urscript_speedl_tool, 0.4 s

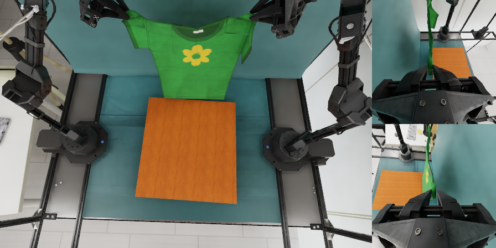R 178 413 451, -72 65 26, 12 -25 96, 11. L -164 432 476, 78 62 -7, -8 -1 -100, 11. Camera 959, 0 94 33, 100 0 0

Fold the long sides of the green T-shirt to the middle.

speedl(in_tool([0.002, -0.001, -0.001, 0.00, 0.00, 0.00]), a=5) # right
rq_move(255) # right
speedl(in_tool([0.000, 0.000, 0.000, 0.00, 0.00, 0.00]), a=5) # left
rq_move(255) # left
